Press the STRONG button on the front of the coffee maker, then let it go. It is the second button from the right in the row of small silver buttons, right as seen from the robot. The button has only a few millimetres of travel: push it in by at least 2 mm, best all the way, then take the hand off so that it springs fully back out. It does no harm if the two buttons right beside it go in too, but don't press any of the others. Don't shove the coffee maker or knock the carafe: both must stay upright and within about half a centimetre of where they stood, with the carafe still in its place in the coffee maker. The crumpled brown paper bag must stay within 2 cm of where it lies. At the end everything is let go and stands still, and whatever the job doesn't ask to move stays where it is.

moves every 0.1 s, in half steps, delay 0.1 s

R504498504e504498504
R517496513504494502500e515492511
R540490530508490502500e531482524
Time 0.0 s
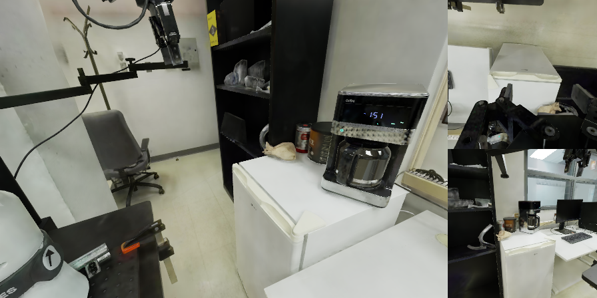C525 R470504365511599510457496590087e379440274

R569482548514482503500e554470539
R604476564520478503500e579460556
R638476572524474505500e606454570
R672480574528472502500e629454581
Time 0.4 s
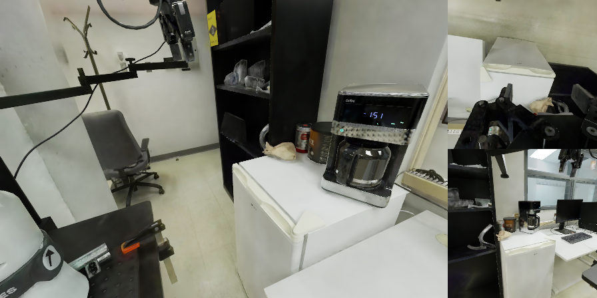C525 R480502372510598518449489585087e386436279

R704488573530470498500e651460588
R732498563530470494500e669468589
R755510546529472488500e683482586
R774524527527476482500e693498579
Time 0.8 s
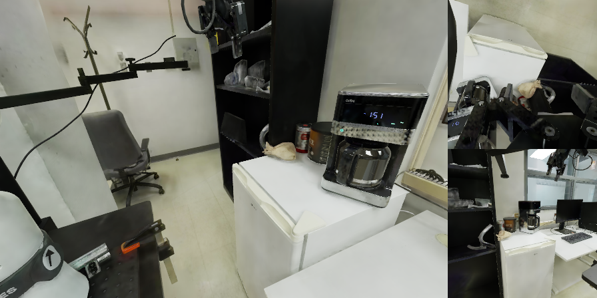C525 R506501379510594532439480577087e402432288

R703520517519484487500e643504556
R708532500517486483500e645518550
R719540482515486477500e647530542
R744554456514488469500e656544539
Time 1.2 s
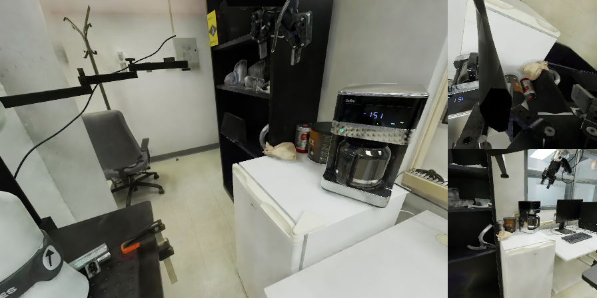C525 R539507379514590542431478569087e425432296

R757574431510490467500e664556533
R687560447507492476500e624546523
R675564440503494476500e619554517
R665562435501494474500e609556512
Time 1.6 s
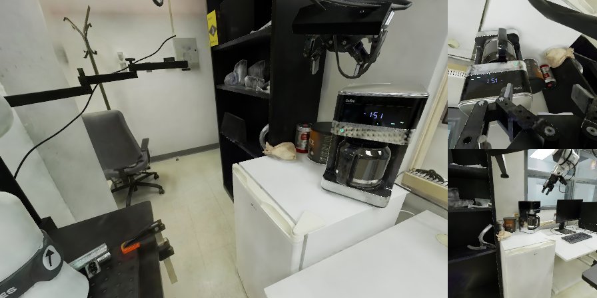C525 R570518368524586545426485566087e444438300

R664562423498494472500e603560508
R650564417497496474500e596562505
R624556427497498480500e580556501
R589536453497498484500e558542503
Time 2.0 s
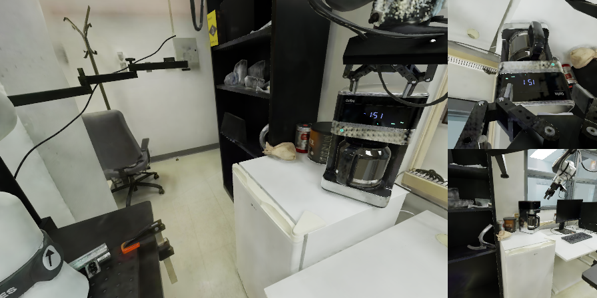C525 R591529356532584544424495565087e457445301

R557512479499498488500e534526502
R534494496502498492500
R520486503502498494500
R514486503502498494500
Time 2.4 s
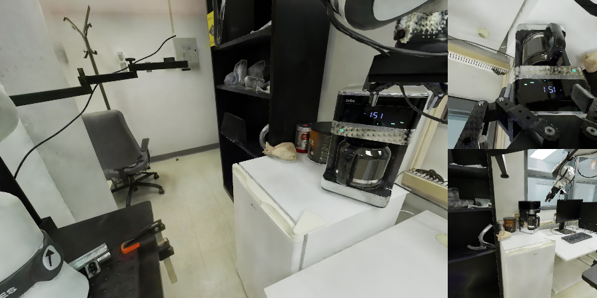C525 R598533351535583543424499565087e463449302

R510490501
R510492501
R508494502
R508496500
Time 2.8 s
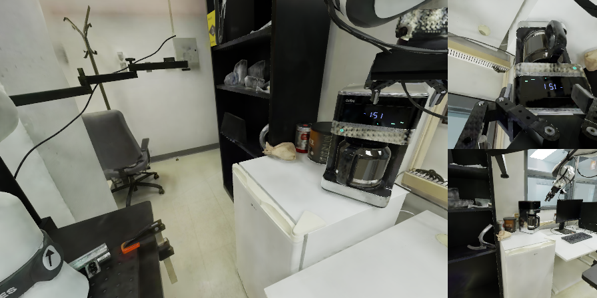C525 R599532352536582544423500564087e463450302

R506500500
hold
hold
hold
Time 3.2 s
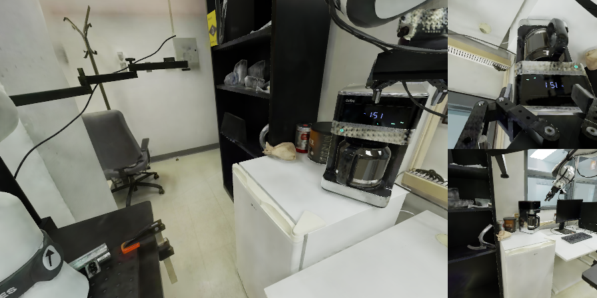C525 R600532352537582544423500564087e464450302

hold
hold
hold
R504528508500500500460
R509556516500500500460
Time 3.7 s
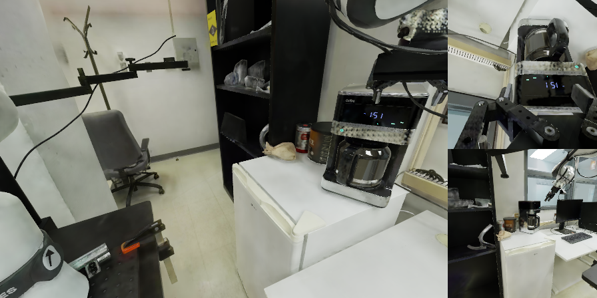C525 R600532352537582544423500564086e464450302

R509556516500500500460
R515568525500500500460
R522572531500500500460
R522564533500500500460
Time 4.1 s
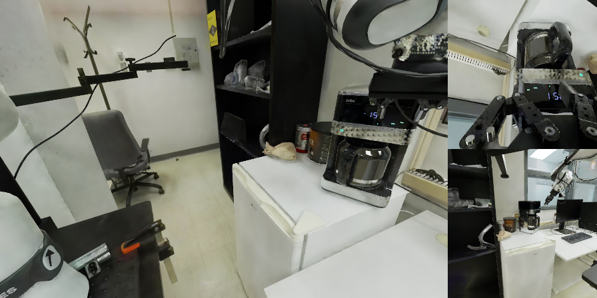C525 R601541353537582543424500564051e467453303

R526560537502500500460
R530552538502500498462
R528540536502500498472
R530528536500500498481
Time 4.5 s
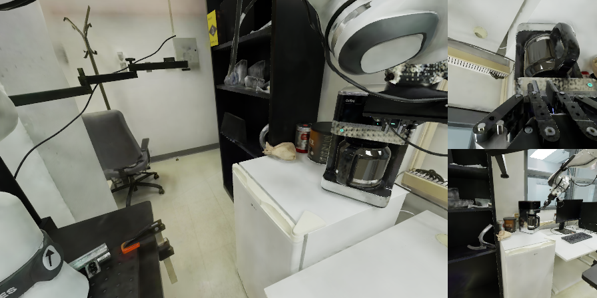C525 R604550357536582544424500565014e472459305

R528518534500500500491
R524508529
R521504523
R517502519
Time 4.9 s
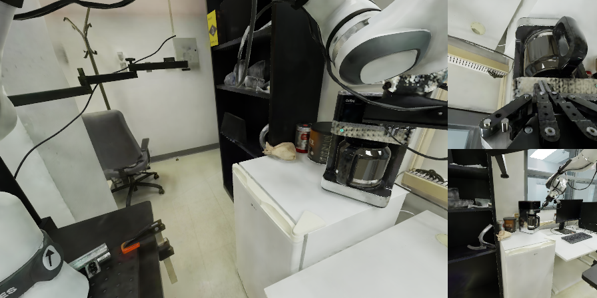C525 R607553362537582544423500564000e476464307

R513500515
R511502513
R509502514
R507504512
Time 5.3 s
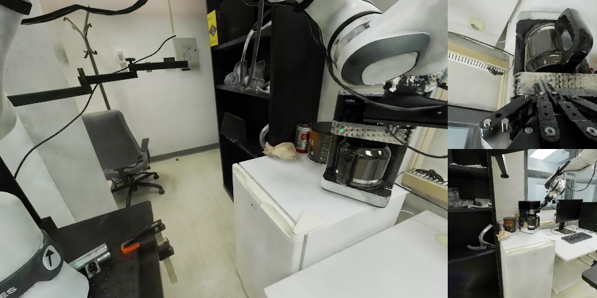C525 R610553364538581545423500564000e477466308

R507504510
R502504508496502504500
R502504504496502504500
R500504504496502504500
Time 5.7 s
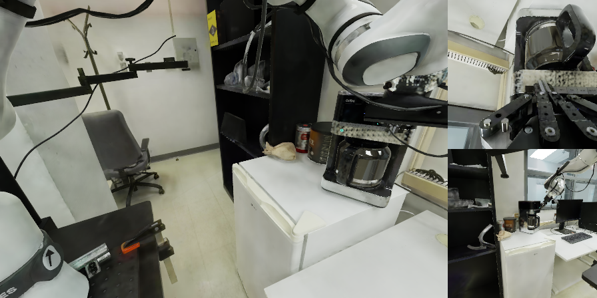C525 R611553365538581545423500564000e478467309

R500504504496502504500
R500504504
R500504504
R500504504
R500504504
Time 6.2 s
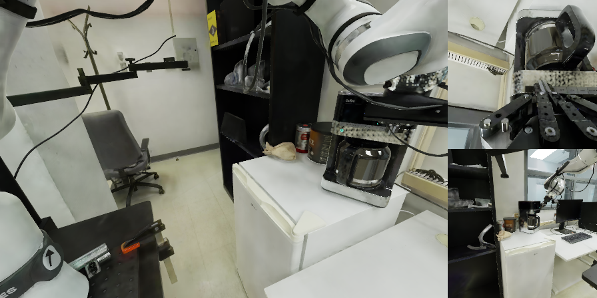C525 R611553365538581544424500565000e478467309

R502502504
R502500504
R502498504
R502498504
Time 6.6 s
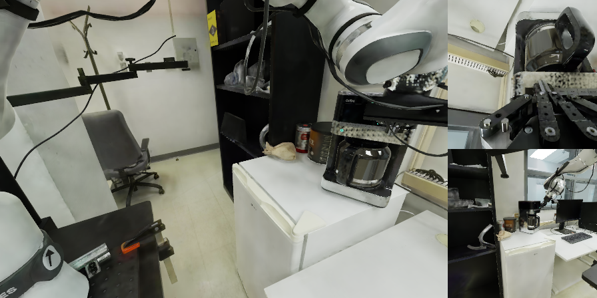C525 R611554365537582543424500565000e478467309

R502498504
R494498494
R485498485
R472492470
R457488452
R444470435500500498540
R432452426502498498540
R426430430502498500540
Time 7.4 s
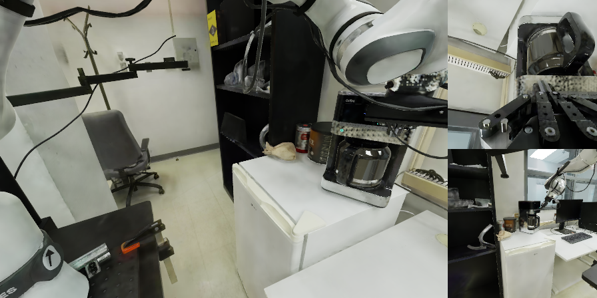C525 R610553361537583542425500566007e477465308

R422418438502498500540
R425424452502496500540
R428434464502494502540
R436460472502494504540
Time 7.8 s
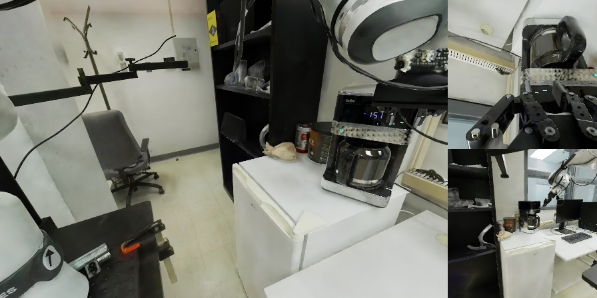C525 R606543355539582542425501567043e471458305

R445480477502494504540
R451496479500496504531
R457502480500496502523
R459500482500496502514
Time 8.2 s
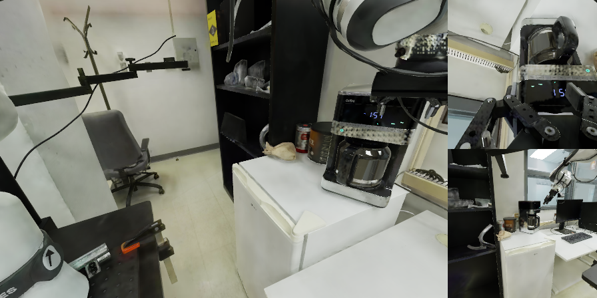C525 R604539354538582543425501566078e468454304

R461496482500496502505
R463496484
R467502488
R472512494
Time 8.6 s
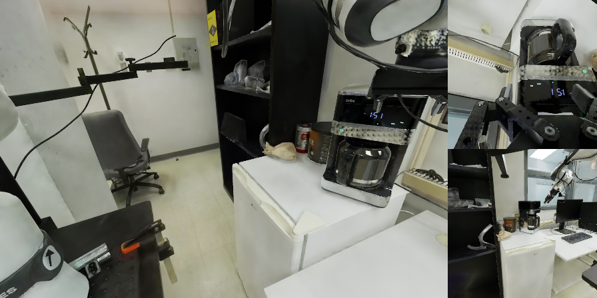C525 R602537352539582543424501565088e466452303

R480518497
R490518501
R498512502
R506504502
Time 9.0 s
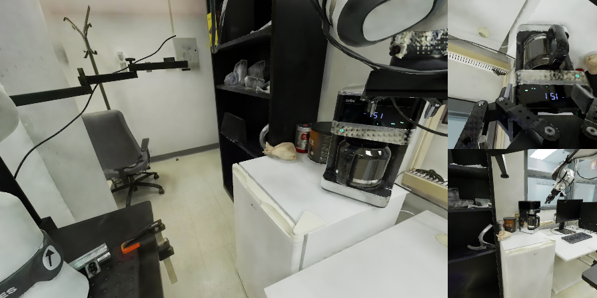C525 R598539351536582543424500565088e465451302

R508500502
R510498501
R510498501
R510498501
R510498501
R508498502
R508500502
R506502502
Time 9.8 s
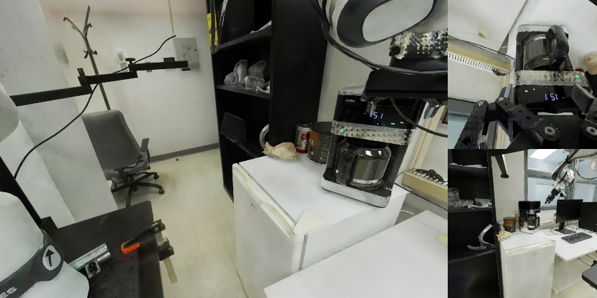C525 R598539351537582543424500565088e465451302

R506504502
R504504502
R504504502
hold
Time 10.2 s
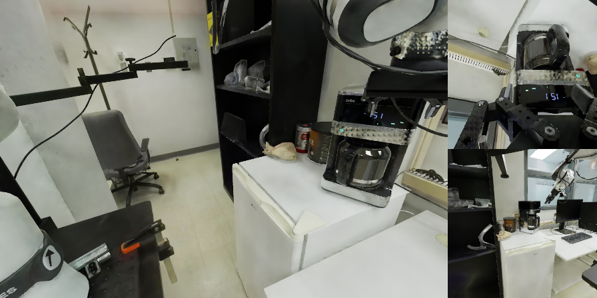C525 R599539351537582543424500565088e465451302

hold
hold
hold
hold
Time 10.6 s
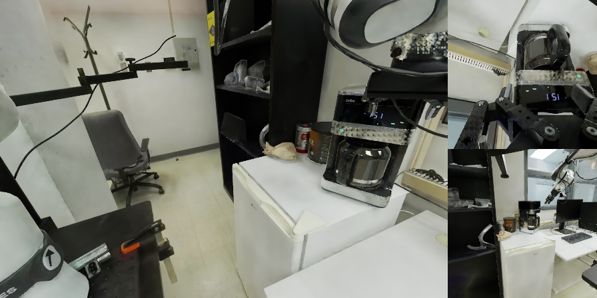C525 R599539351537582543424500565088e465451302

hold
hold
hold
hold
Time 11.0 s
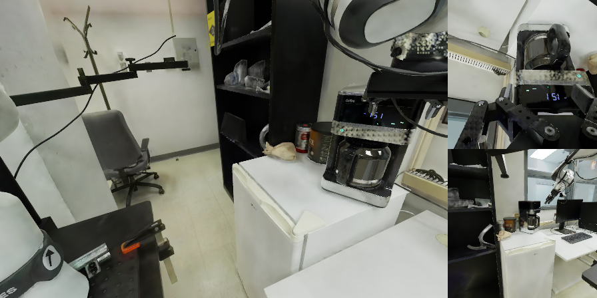C525 R599539351537582543424500565088e465451302

hold
hold
hold
hold
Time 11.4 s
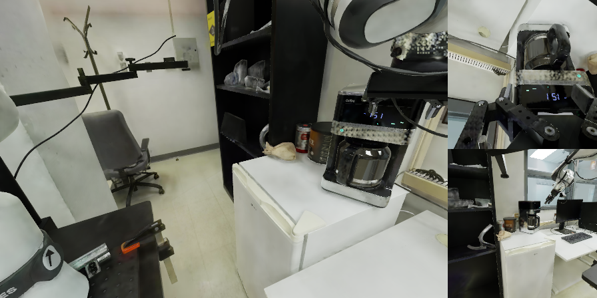C525 R599539351537582543424500565088e465451302

hold
hold
hold
hold
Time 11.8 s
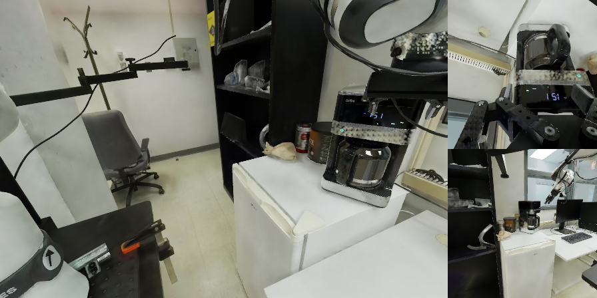C525 R599539351537582543424500565088e465451302

done
